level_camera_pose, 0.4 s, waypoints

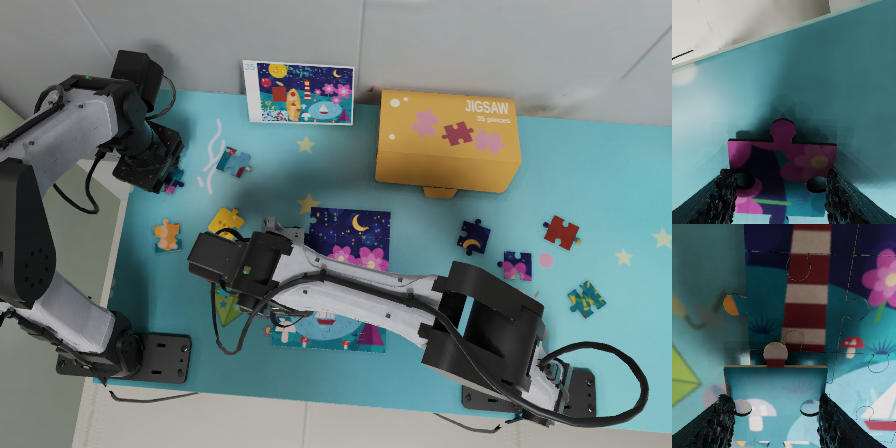R -81 824 109, -2 100 0, 100 2 -4, 43. L -286 838 316, 0 100 -2, 39 2 92, 44. Camera 854, 0 96 27, 100 0 0
R480706277498600500600502496043 L428710329500600498539502592044

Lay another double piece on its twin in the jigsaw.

R481709277501600499600499493032 L428709329500600498540502592037
